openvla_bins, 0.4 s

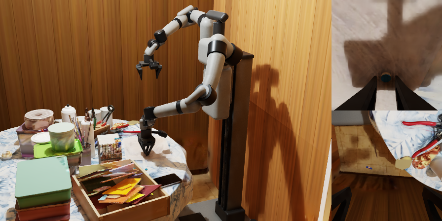R -95 -189 2196, 0 94 35, -94 11 -31, 89. L -98 214 1956, 0 94 35, 39 32 -86, 23. Camera 889, 0 -94 -34

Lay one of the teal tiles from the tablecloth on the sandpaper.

128 128 128 128 128 128 253 128 117 125 129 128 128 73
